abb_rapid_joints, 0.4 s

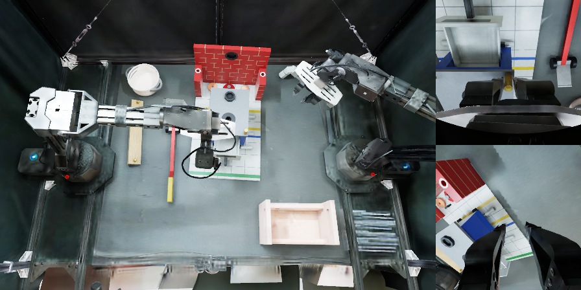R joints -41 -25 34 1 66 88, 171 -249 184, 16 20 -97, -60 -76 -25, 25. L joints 2 16 -5 15 78 92, 77 30 148, 26 -1 -97, 7 100 0, 11. Camera -256 16 965, 33 -1 -95, -1 -100 1
T_ROB_R: MoveAbsJ [-41.0,-25.5,34.2,1.4,65.8,88.0], vmax, fine, tool0;
T_ROB_R: g_MoveTo 24.6;
T_ROB_L: MoveAbsJ [1.8,15.7,-5.0,15.3,78.3,92.0], vmax, fine, tool0;
T_ROB_L: g_MoveTo 11.0;

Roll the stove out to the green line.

T_ROB_R: g_MoveTo 25.7;
T_ROB_L: MoveAbsJ [-4.4,15.1,-4.2,15.1,79.5,87.0], vmax, fine, tool0;
T_ROB_L: g_MoveTo 0.0;
